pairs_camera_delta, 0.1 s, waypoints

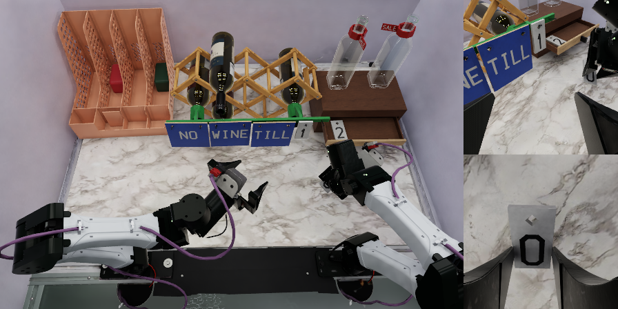R 299 79 948, 21 -6 97, 69 72 -11, 39. L 47 46 783, 67 -68 29, 74 59 -33, 86. Camera 941, 0 -49 -87

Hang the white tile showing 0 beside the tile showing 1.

R: position x=-20 y=-46 z=-20 rotation rx=+16.3 ry=+0.0 rz=-17.4 grip=-6 | L: position x=+0 y=+0 z=+0 rotation rx=-0.1 ry=+0.0 rz=-0.2 grip=+1
